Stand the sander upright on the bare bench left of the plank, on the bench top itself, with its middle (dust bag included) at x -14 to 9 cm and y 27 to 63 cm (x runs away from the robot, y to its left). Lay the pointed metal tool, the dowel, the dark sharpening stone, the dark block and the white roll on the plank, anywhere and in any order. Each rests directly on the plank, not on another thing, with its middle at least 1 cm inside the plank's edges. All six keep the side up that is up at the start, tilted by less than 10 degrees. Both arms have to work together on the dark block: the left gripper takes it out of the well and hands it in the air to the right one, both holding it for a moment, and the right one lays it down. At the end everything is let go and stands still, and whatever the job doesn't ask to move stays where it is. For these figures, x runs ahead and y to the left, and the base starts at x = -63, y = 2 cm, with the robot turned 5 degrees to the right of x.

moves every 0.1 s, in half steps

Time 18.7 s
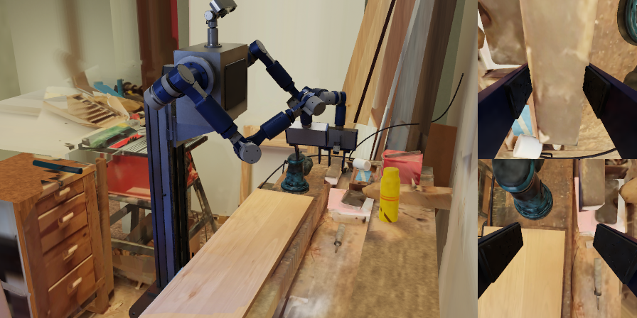C520 R567661688515589543595500468077e503627623 L601686730499600500405499531049e574620794 E500552

R518500421504502499500 L453466385e486518386
R520500420504502499500 L453466383500504500490e477518379
R518502423504502499500 L451470384
R517500430504502499494 L451468386
R514500435504502499494 L453466385
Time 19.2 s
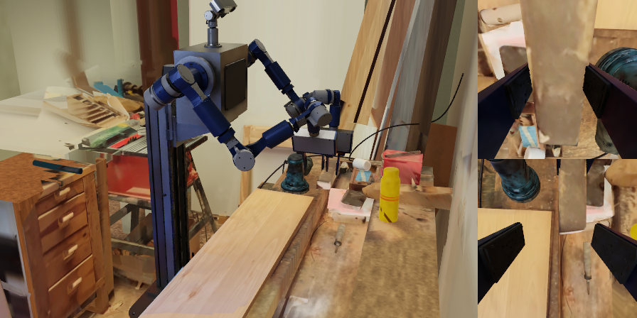C520 R571661670516588546594500467074e502629612 L590679703499600501405498533049e570621768 E500552

R512500445 L457468394e461484393
R511500453 L460472404e455484401
R508500465502500499500 L470480430
R507500472 L481486456
R503500486 L492492479
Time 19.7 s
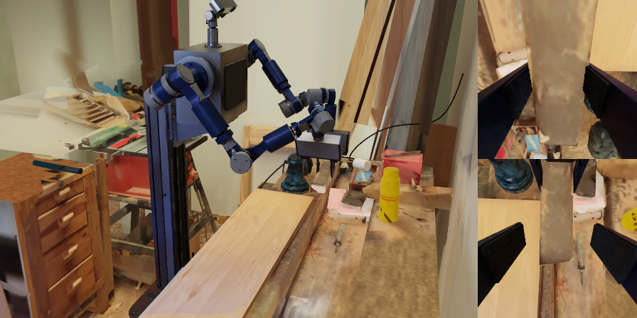C520 R573661659517587547594500466072e501629606 L581673682499600501406498533049e563615747 E500552

L497496493e490502491
Le492506496
hold
hold
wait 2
R503518507
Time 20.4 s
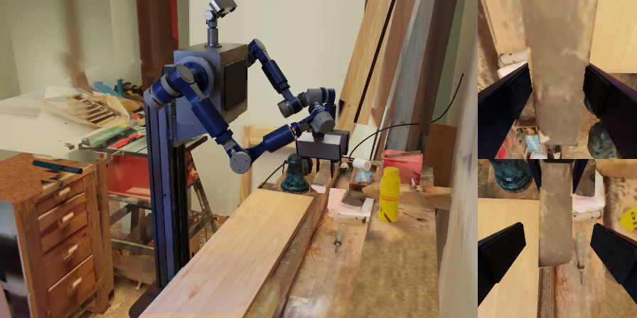C520 R574661659518586547594500466072e500629606 L581673681499600501406499533049e562616745 E500552

R504538518
R505550526
R507556530
R507548525
R506536521
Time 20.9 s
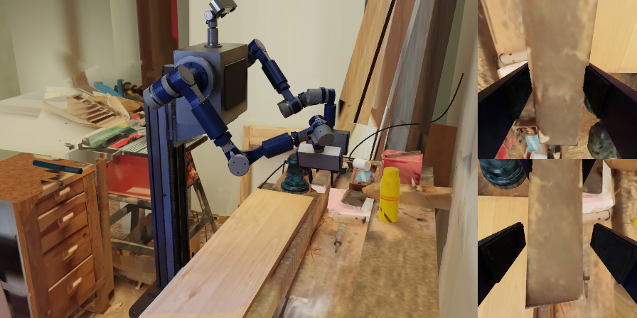C520 R575673664517587547594500466072e498632609 L581673681499600501406499533049e562616745 E500552

R504518511500500500460
R501504504500500500460
R500500500500500500460
R500500500500500500460
R500500500500500500460
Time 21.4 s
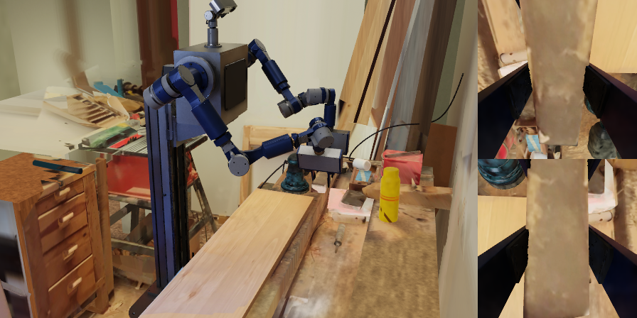C520 R576675665517587547594500466047e498632610 L581673681499600501406499533049e562616745 E500552

R500500500500500500460
hold
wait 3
L500500500500500500521
L500500500500500500521
L500500500500500500514
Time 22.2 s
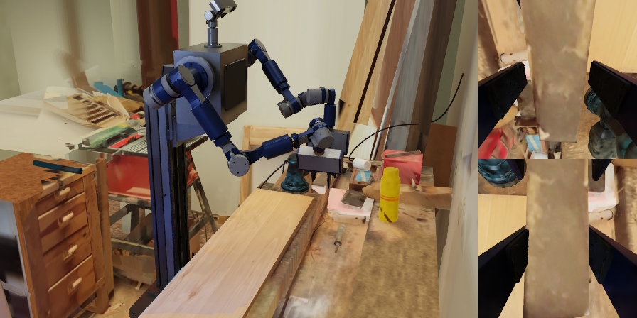C520 R576676665517587546594500466047e498633610 L581673681499600501406499533069e562616746 E500552

hold
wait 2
R492498479 L506494517
R485500459 L511488534
R462506431 L529486560498500501500
R443508415 L543488576
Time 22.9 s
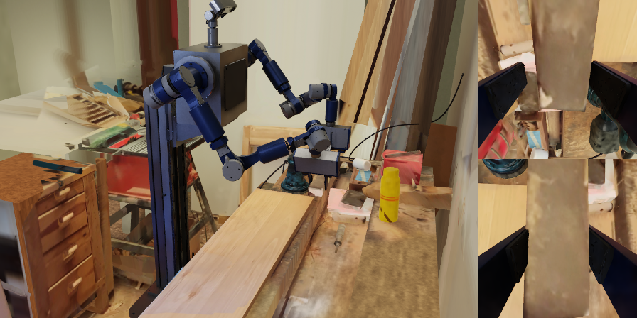C520 R570675655518586547594500465047e492636604 L585670689499600499406499534069e565618753 E500552

R418518411 L568518568491498503506e520526570
R399524418 L588544553483498506506e516526573
R392526421 L597558543479498508508
R396524421 L596562535478500508506
R395524424 L585558528481498507507
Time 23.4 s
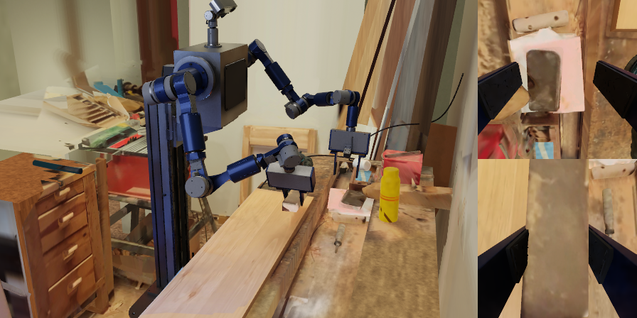C520 R548680636518586547594499466047e471644589 L606681701493599484406499535080e570622768 E500552

R393524425 L576550525483498506505
R392526423 L547540510489498504500
R394526422 L520532501
R395524424 L505516496
R393524424 L502504499
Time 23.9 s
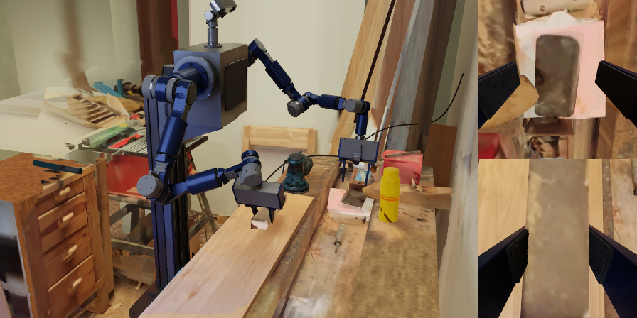C520 R518687614518586547594499466047e438643575 L616691705490597477406499533085e571620771 E500552

R391524423
R391524425
R405526433
R416528441
R450532467
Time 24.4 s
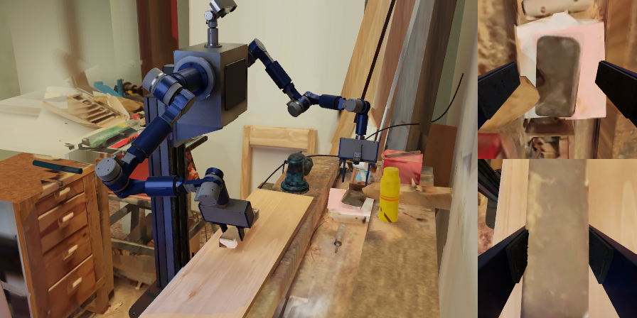C520 R494694597517587547594499466047e412635572 L616691704491597477406499533085e571620771 E500552

R479538489
R495522498
R497506499
hold
hold
R500506500
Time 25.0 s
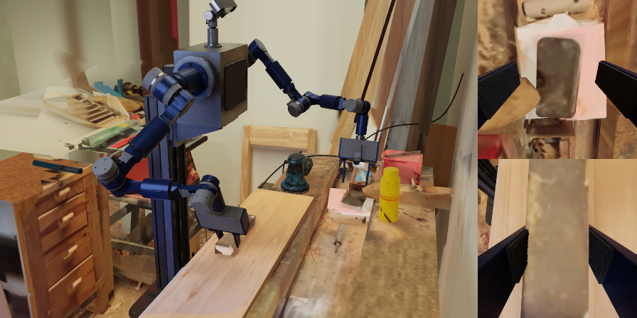C520 R492698595517587546594500466047e409635573 L616691704490597477406499533085e572620770 E500552

R500512500
R498510501
R500508500
R500504500500500500521
R500502500500500500521
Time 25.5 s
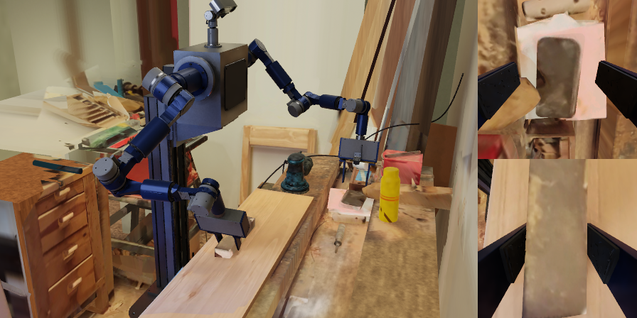C520 R492700596517587546594500466053e409635574 L616691704490597477406499533085e572620770 E500552

R500500500500500500515
hold
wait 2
R498490494 L499518496499502498500
R496480489 L496536495499506498500
R494472483 L492556490
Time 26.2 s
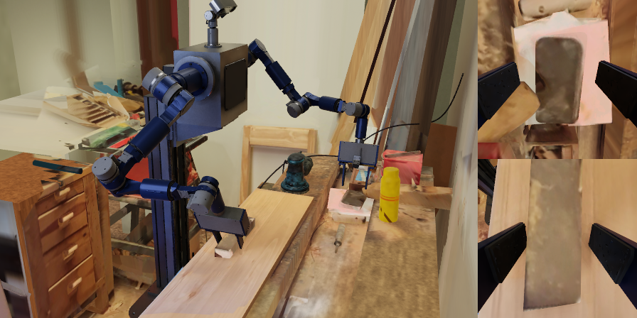C520 R492697594518587547594499466068e409635573 L616696703491597476406500535085e571621769 E500552

R493466481 L492568484500504500500
R493464481 L492564484
R491466482 L494554485
R493474486 L496540489
R496480489 L496526491
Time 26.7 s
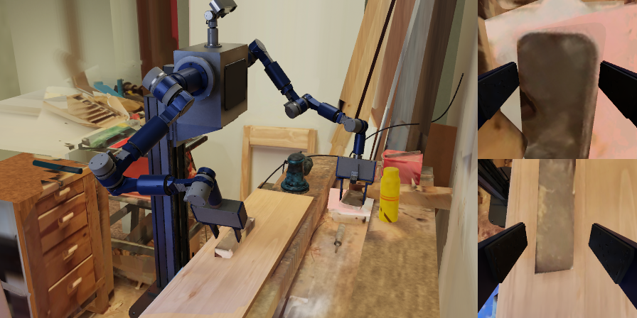C520 R490689590518587547594499466068e408632570 L614711699490597477407499537085e569621763 E500552

R498488494 L499514496500500500460
R499496498 L499504498500500500460
L499500498500500500460
L500500500500500500460
L502500499500500500460
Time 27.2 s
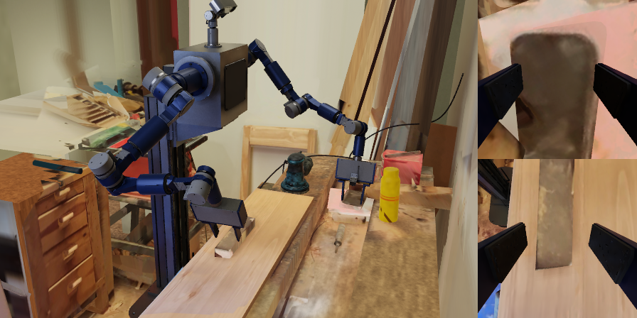C520 R490688589518587547594499466068e408632569 L614712699490597477407499537070e568621762 E500552

hold
hold
hold
R505482502 L481494505
R513466506 L462490512
R546480519 L458470518
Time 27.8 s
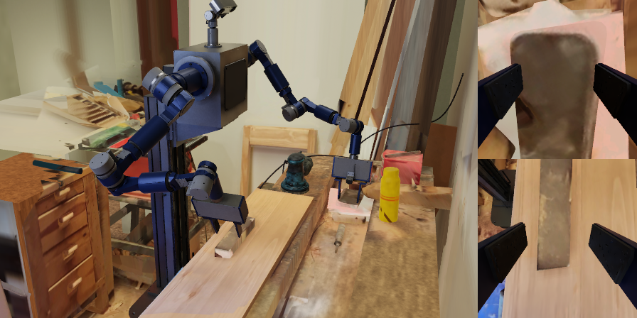C520 R491685590517587547594500466068e409631568 L610710699490597476407500537070e566626767 E500552

R574500532 L465444515
R600512539497502499493 L462434495
R616516546497502499493 L454436479
R621516551499500498494 L433454446
R622516552 L417476422
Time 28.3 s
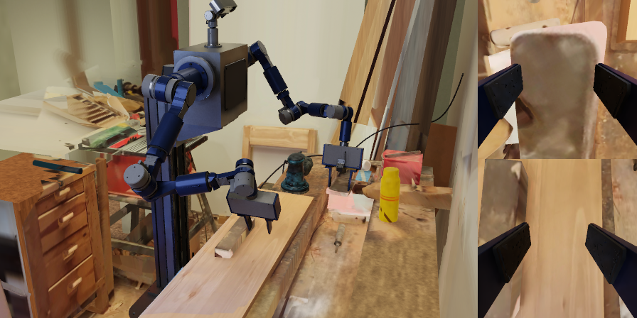C520 R516688601517587546594500465060e433635565 L599696696491597477407500536070e563630770 E500552

R622516553500502500494 L403482419
R622516553498502501495 L399482423
R623516554497500499494 L391480436
R623516554499500498495 L382480448
R621516555500502500495 L380482464
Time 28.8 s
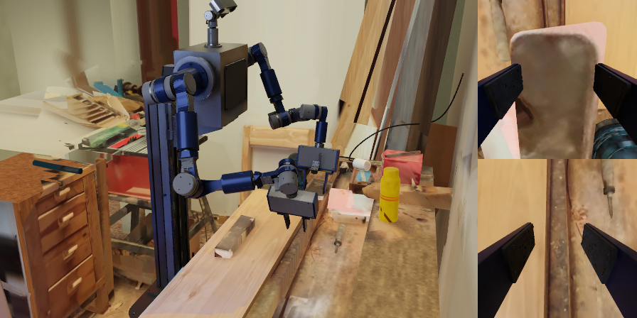C520 R551694615518588544593500463050e467640579 L568690676490597477407500537070e551636758 E500552

R621516555 L379484475e427534472
R621516555499500498494 L404510483e427536481
R621516555499502498495 L424534486
R610514553500502500495 L462542495
R600512550 L487540499
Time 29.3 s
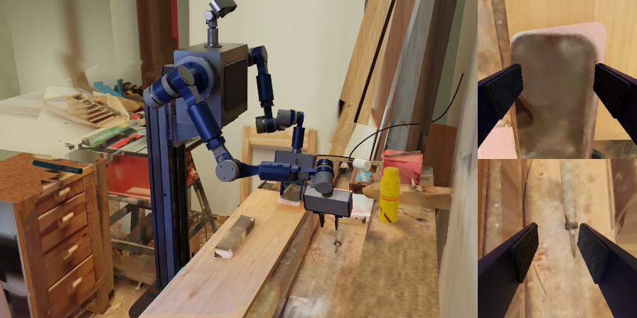C520 R581700628518588544592500461042e494632594 L548696673490597477407499537070e538643755 E500552

R567516537 L498524501e466512496
R535518525 L500506500e463508488
R511512513
R502504506
hold
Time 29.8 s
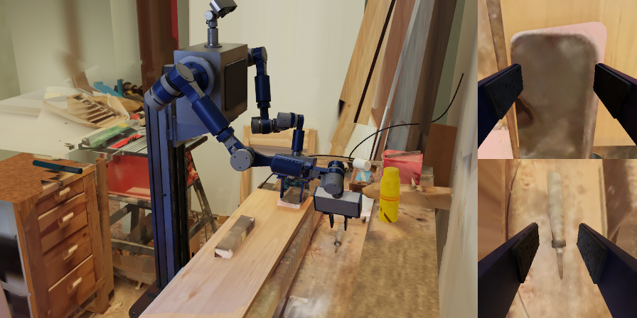C520 R588703633518588544592500462041e503625600 L548698673490597477407499537070e533644755 E500552

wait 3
L500506500
L500514500
L500512500
L498508501e479504495
L498504501500500500518e476504492
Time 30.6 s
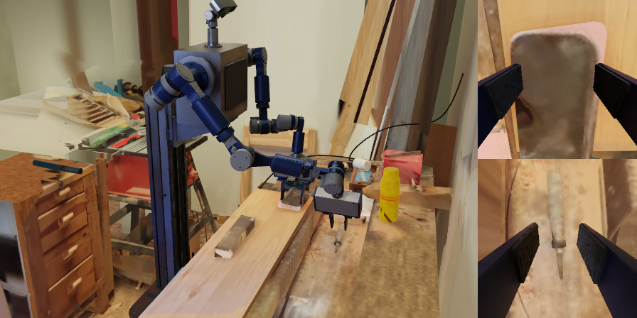C520 R588703633518588544592500462041e503625600 L549700673490597477407499537072e532645755 E500552

L498504501500500500518
L500500500500500500511
hold
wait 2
R502506506 L500496500
R503514509 L501490502
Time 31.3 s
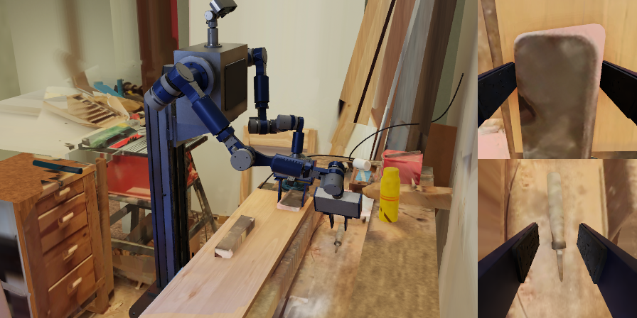C520 R588704634518588544592500462041e503625601 L548700673490597477407499537087e530645754 E500552

R504516511 L501488504
R504516511498498501500 L501488504
R504518511 L501486504e486500492
R505516513 L501484504e484500491
R504518511 L499482503
